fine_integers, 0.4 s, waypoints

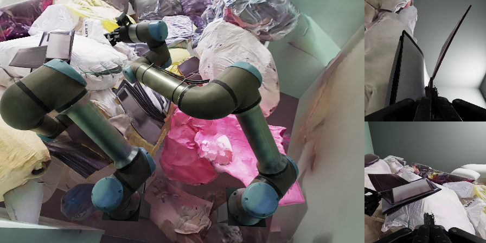R 677 376 516, 34 87 -35, 93 -36 1, 1. L 601 705 397, 80 60 -5, 3 4 100, 3. Camera -113 -13 1144, 48 3 -88, 4 -100 -1
67723,37564,51614,-17814,-12295,-12445,52,60070,70472,39661,8433,17139,16181,332

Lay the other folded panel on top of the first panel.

67720,37553,51628,-17810,-12290,-12456,7,60128,70588,39223,8418,17156,16169,2809
